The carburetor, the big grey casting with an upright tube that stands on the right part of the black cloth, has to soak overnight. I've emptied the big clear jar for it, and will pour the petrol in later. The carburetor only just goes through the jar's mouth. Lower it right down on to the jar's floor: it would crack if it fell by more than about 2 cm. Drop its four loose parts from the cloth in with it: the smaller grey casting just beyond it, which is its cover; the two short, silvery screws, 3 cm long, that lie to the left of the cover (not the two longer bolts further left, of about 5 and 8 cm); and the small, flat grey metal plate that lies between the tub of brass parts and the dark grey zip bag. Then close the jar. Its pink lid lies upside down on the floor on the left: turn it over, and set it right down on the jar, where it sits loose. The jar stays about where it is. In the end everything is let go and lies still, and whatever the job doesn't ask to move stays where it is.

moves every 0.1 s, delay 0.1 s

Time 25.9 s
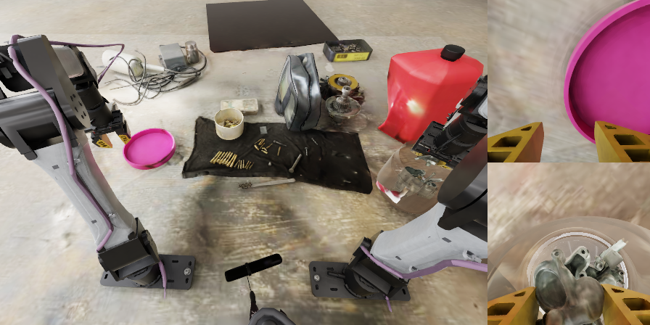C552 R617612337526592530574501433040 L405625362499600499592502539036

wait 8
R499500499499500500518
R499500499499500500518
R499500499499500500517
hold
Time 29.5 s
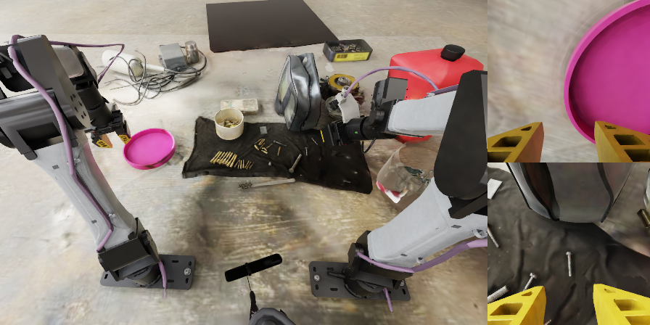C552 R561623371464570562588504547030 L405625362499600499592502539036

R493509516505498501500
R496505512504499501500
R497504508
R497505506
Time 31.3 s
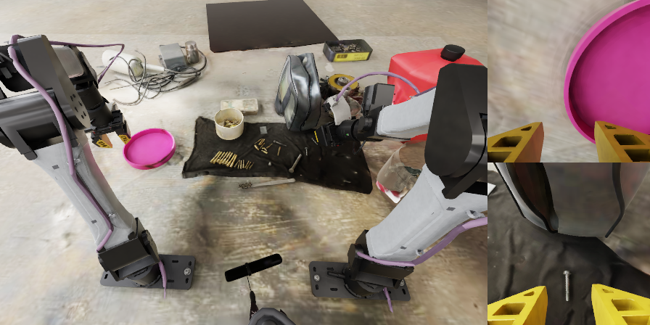C552 R560625375463567565587501548030 L405625362499600499592502539036

hold
hold
R496510502
R494520504499500501500
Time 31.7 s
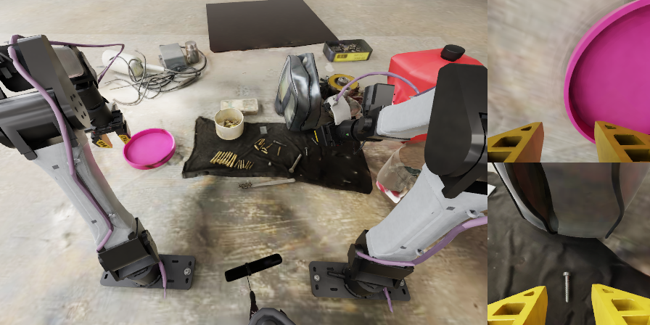C552 R560625376463566565587501548030 L405625362499600499592502539036

R493527505
R495528506499500499500
R499520507
R502513507502501498500
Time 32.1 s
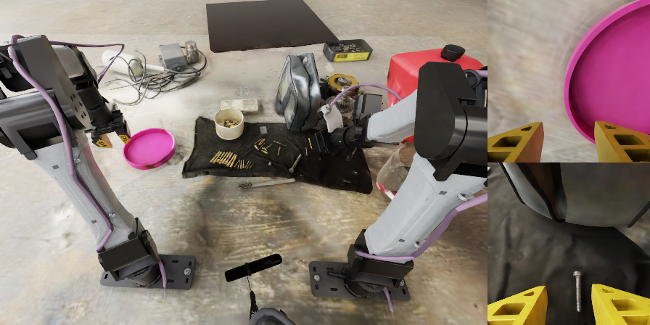C552 R557635376461568562587505550030 L405625362499600499592502539036

R505511503503502498500
R507511499502502498500
R508513495
R510514493
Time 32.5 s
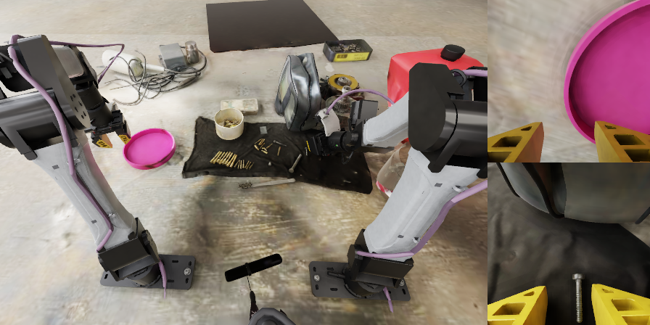C552 R557638377461566564586502550030 L405625362499600499592502539036

R508514492
R508514492497501498500
R508514492495502498495
R507514491495502498495
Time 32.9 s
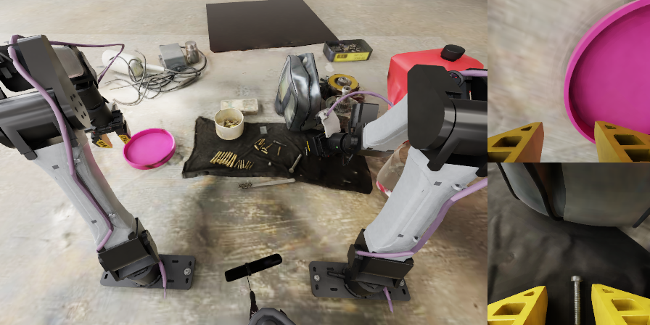C552 R557638377460563566586501551028 L405625362499600499592502539036

R507514491494502498494
R507514491494502498494
R507514491494502498494
R507514491494502498494
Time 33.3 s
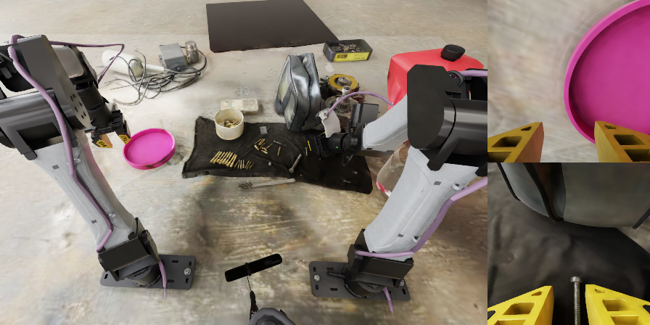C552 R557638377460563566586501551019 L405625362499600499592502539036

R507514491494502498494
R508514490494502498494
R508514490494502498495
R507514490494502498495
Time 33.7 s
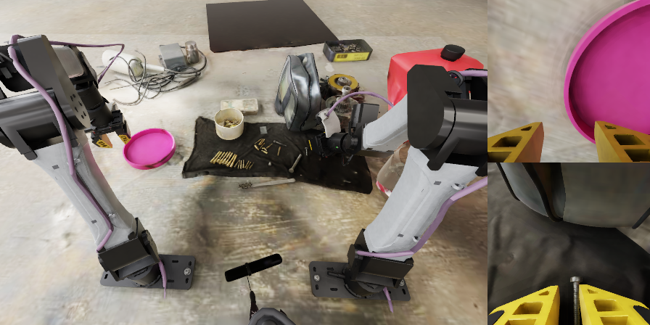C552 R557638377460563566586501551011 L405625362499600499592502539036

R506514491494502498495
R506514491494502498495
R506514490494502498500
R506514491494502498500
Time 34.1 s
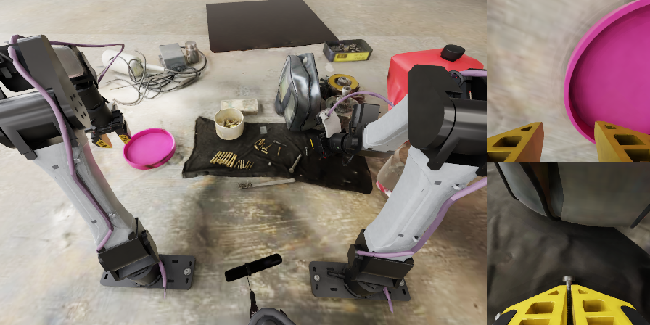C552 R557638377460563567586501551002 L405625362499600499592502539036

R506514490494502498500
R506514490494502498500
R505502491494502498500
R505491492494502498500
R507467492494502498500
R509443493495502498500
R519433491494513498500
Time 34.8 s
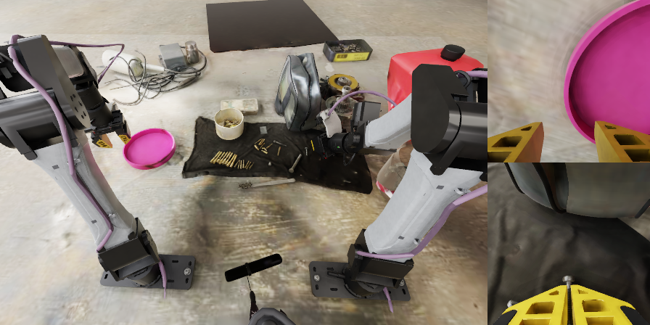C552 R557634374460567562587505550002 L405625362499600499592502539036

R529435488492524498500
R537452475487534499500
R543464467482539501500
R548466464482542501500
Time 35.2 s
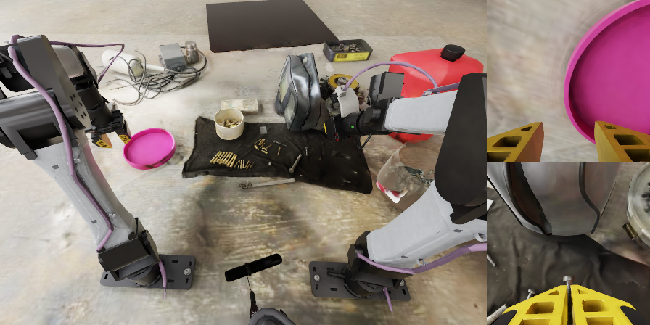C552 R565616370476572565596507528002 L405625362499600499592502539036

R550461465483543501500
R550459464484543500500
R549460462484543500500
R550466458484543500500
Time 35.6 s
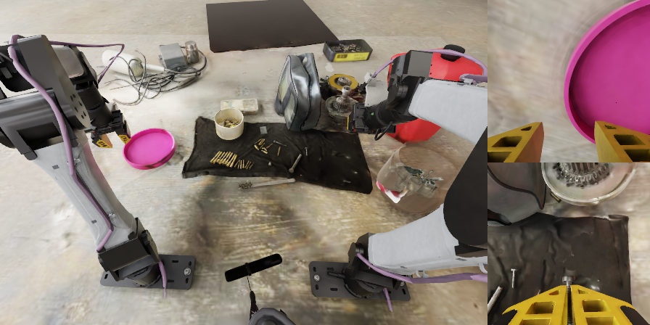C552 R579605362500582557599509487002 L405625362499600499592502539036

R552470454484542500500
R560476447486537499500
R567481443488531499500
R568489443490526499500
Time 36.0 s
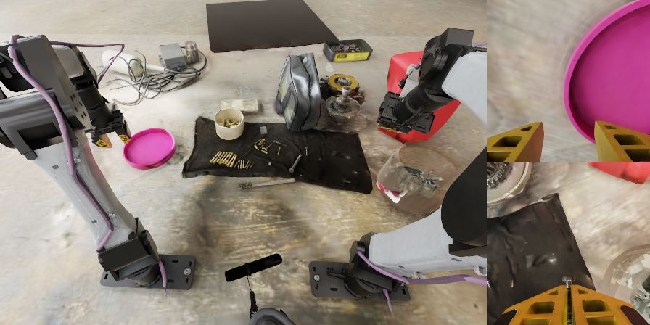C552 R597600350517589542586507450002 L405625362499600499592502539036

R563492447492521498500
R543505463494512497500
R528518477496505497500
R513523489497501497500
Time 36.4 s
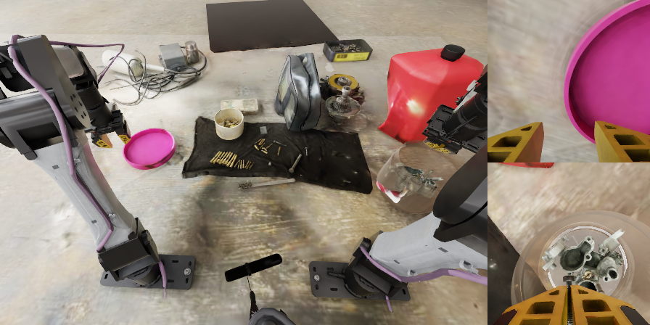C552 R614602336524592531573503432002 L405625362499600499592502539036

R507523496498499497500
R508508501501499496500
R509498503502499495500
R509493503502499495500
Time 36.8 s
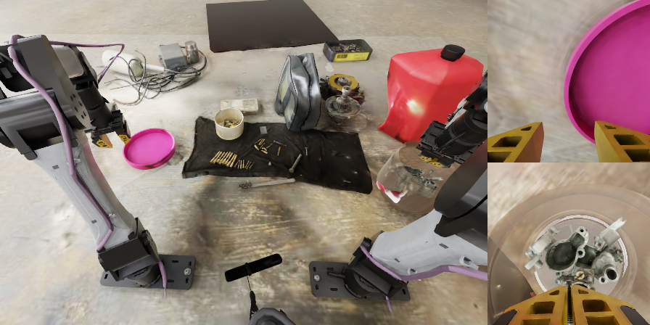C552 R613609335522593528574503433002 L405625362499600499592502539036

R507493501502499496500
R506494500501500496500
R506494499501500496500
R505494499501500497500
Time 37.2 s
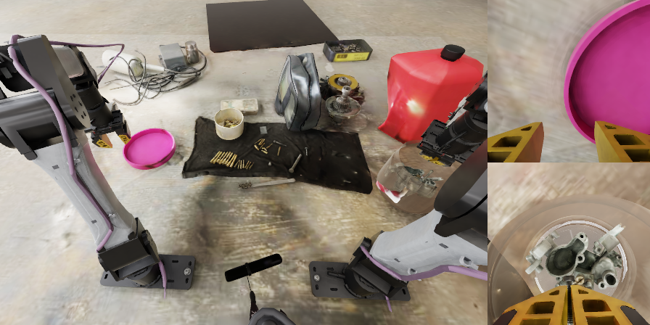C552 R614609335523593529574503433002 L405625362499600499592502539036

R505494499500500497500
R505495498500500497500
R505495498500500497500
R505495498500500497500
R505495498500500497500
R505494498500500497500
R504495499501500497500
R503495499
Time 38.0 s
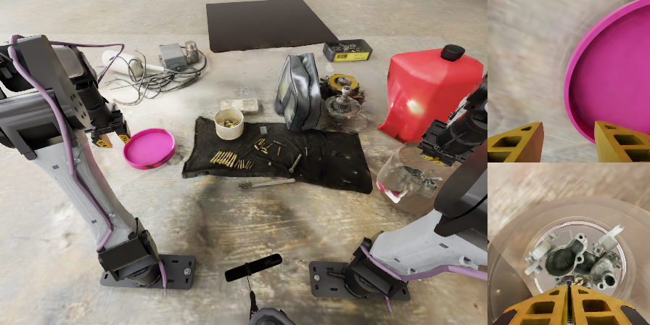C552 R614609335523593529574502433002 L405625362499600499592502539036

R503495500
R503495499
R503495499
R503495499
R502495499
R502495499
R502495499
R502495499
R502495499
R502495499
R502495499500500498529
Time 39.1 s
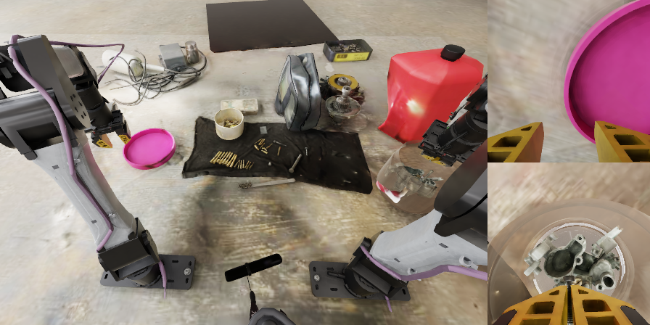C552 R615609335524592529574502433002 L405625362499600499592502539036

R501496500500500498529
R501497500500500499518
R500498500
R500498501
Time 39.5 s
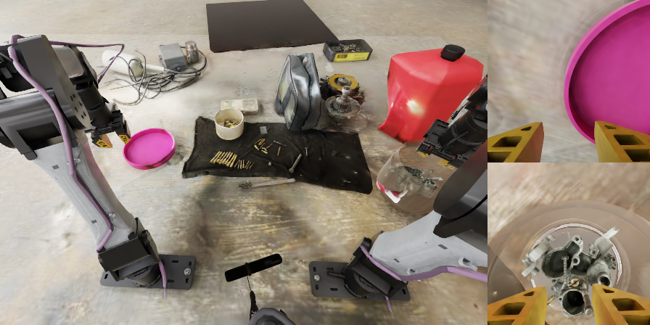C552 R615608335525592529574501433030 L405625362499600499592502539036

R500498501
R500487501
R500476501
R483465508501496499500
R466460515502493499500
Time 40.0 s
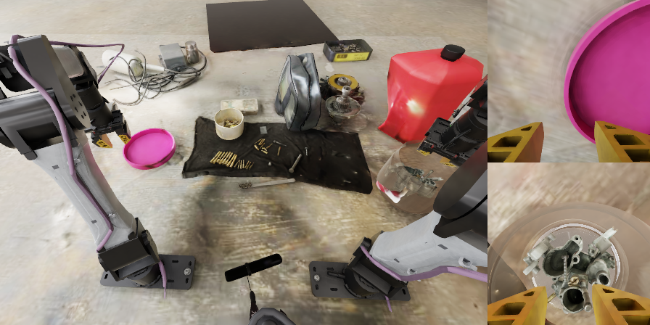C552 R616604335526592530574501433030 L405625362499600499592502539036

R441473522502488500500
R427487525501487501500
R423502523501486502500
R424512520501486502500
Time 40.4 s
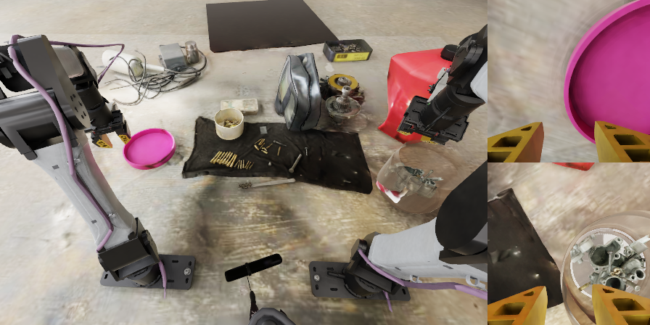C552 R594596345522590539586501450030 L405625362499600499592502539036

R427522517501484501500
R430524519504481499500
R431525521507479499500
R431525523508477499500
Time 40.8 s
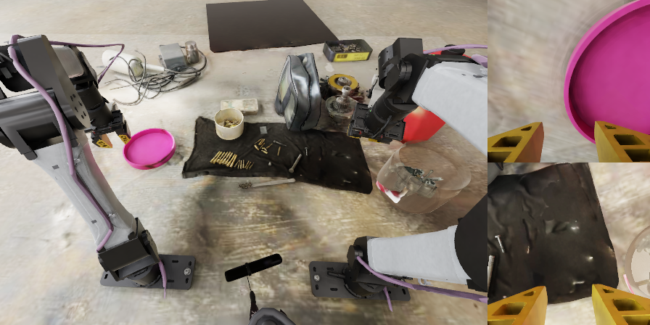C552 R569606349511591541596500473030 L405625362499600499592502539036

R439527528509479499495
R448532533509482500495
R468538535506490500500
R483539535505495500500
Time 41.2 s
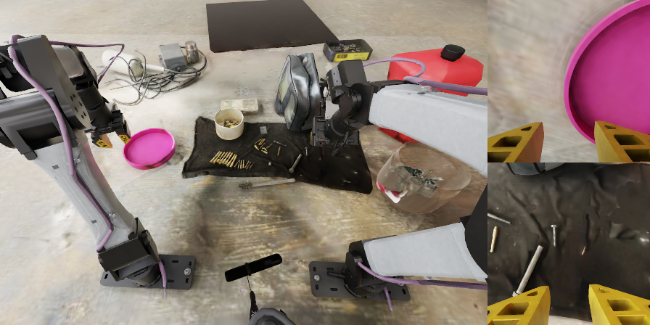C552 R552617355502589546600501495026 L405625362499600499592502539036

R493528531505498500500
R495520526505499500500
R496510518504499500500
R496506511
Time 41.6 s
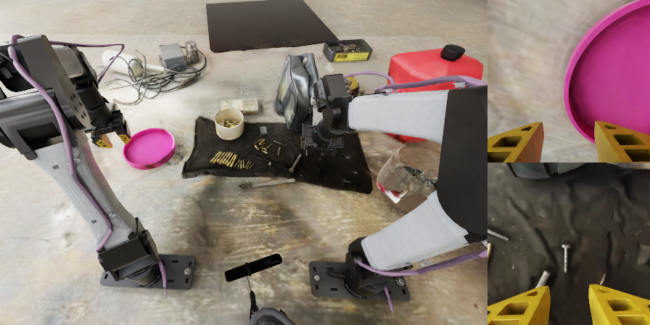C552 R550624362501587549600501496026 L405625362499600499592502539036

R497504506
R498505503
R498506502
R498506501
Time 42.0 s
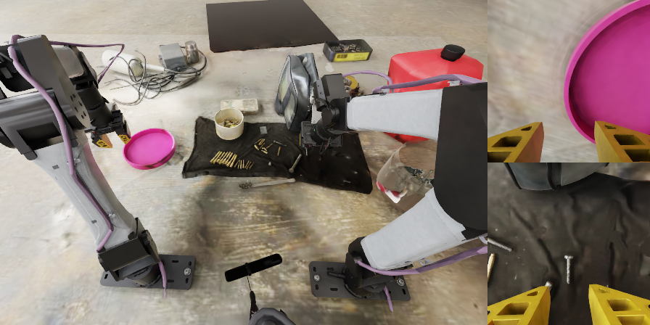C552 R550624364501586551600501496026 L405625362499600499592502539036

R498506501
R498506501
R498506501
R498506501
R498506501
R499505501
R499503501
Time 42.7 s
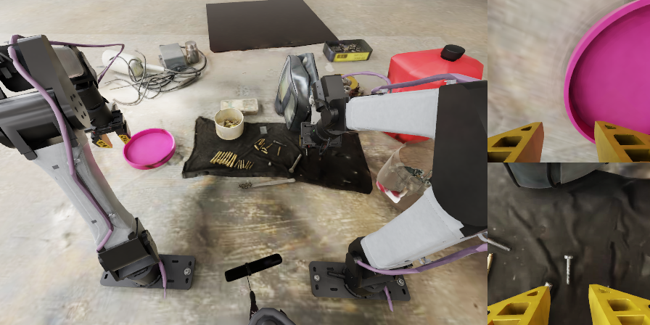C552 R550625364501587550600501496026 L405625362499600499592502539036

hold
hold
hold
hold
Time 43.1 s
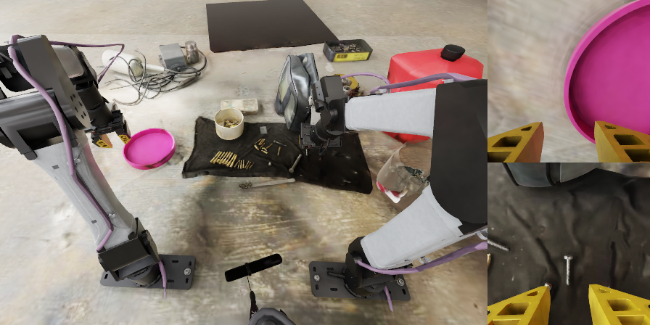C552 R550625364501587550600501496026 L405625362499600499592502539036

R499510503500501500495
R499520506500503500495
R499528507500504501495
R498530506500504501500
R498522505501504501500
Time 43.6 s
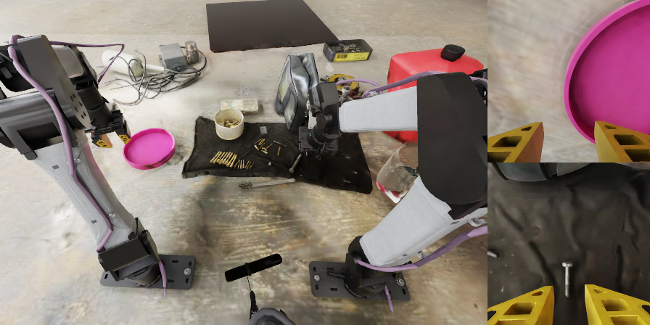C552 R550633365503588548600499495020 L405625362499600499592502539036

R498515506503503501500
R498512502503502501500
R498512497502502501500
R498513492
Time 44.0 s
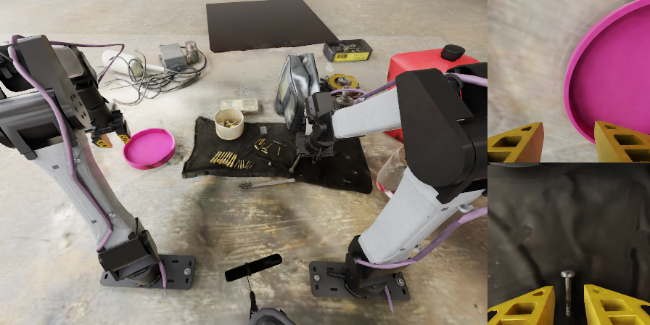C552 R550638366504587550600499494019 L405625362499600499592502539036

R498514489
R499514488
R499514486496501501500
R500514485494501501495
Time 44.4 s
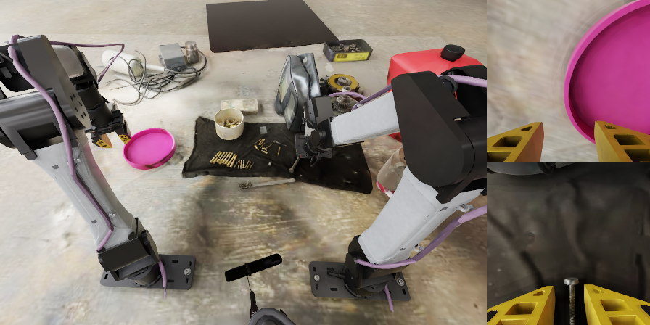C552 R550638367504583555600500493019 L405625362499600499592502539036

R500514484493501501495
R501514484493501501494
R501514484493501501495
R501514483493501500495
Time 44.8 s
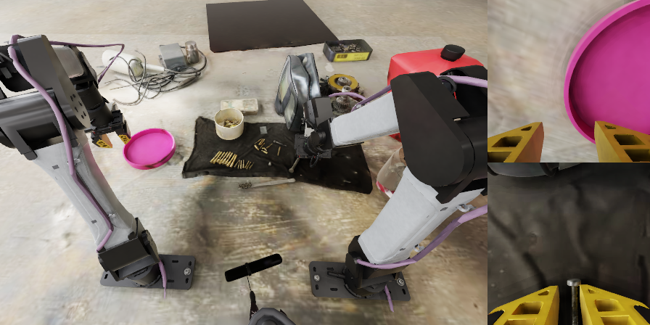C552 R549638368503583556600501493011 L405625362499600499592502539036

R502514483493501500495
R502514483492501500495
R502514483492501500495
R502514483492501500500
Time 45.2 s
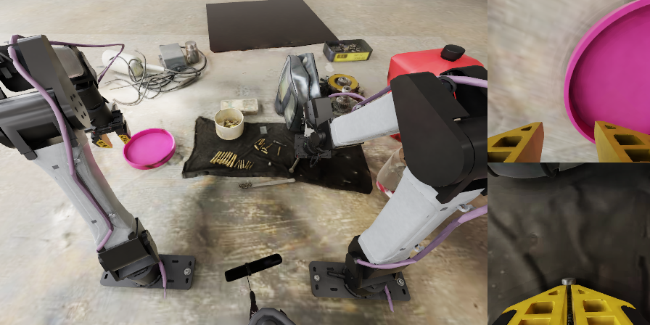C552 R549638368503583556600501493002 L405625362499600499592502539036

R502514483492501500500
R502514483492501500500
R502514483492501500507
R502503484492501500500
R502492485492501500500
R504468487493501500500
R507445490494501500500
R522430490497509502500
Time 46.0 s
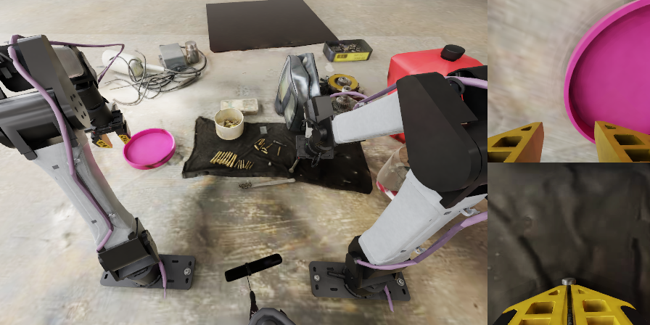C552 R550635363505588548600499493003 L405625362499600499592502539036

R537423489500517503500
R553432478499523503500
R559443468496526503500
R561448464495526503500
